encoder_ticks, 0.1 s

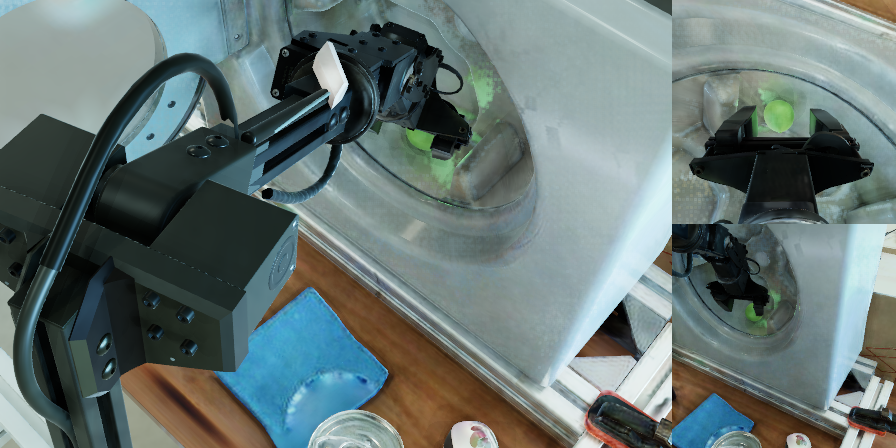R joints 19 10 22 2 30 -3, 359 129 155, 46 16 -87, -34 94 0, 45. Camera 8 -135 680, 40 38 -83, 70 -72 0
2259,2160,2297,2071,2384,2015,45

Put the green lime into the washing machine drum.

2258,2009,2360,2066,2468,2011,50
